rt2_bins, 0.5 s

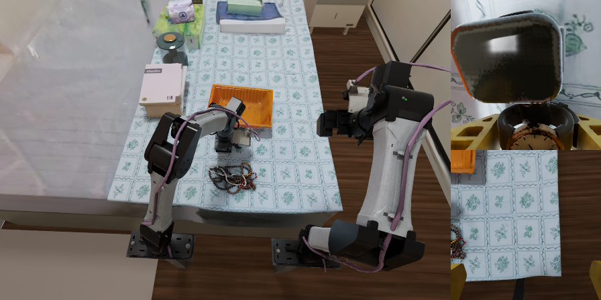R 266 -278 310, 45 0 -89, -1 -100 -1, 94. L 393 47 24, 24 1 -97, -97 0 -24, 48. Camera -138 14 843, 52 3 -85, 5 -100 0

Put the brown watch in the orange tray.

0 128 128 128 128 128 128 0 128 128 128 128 128 129 143
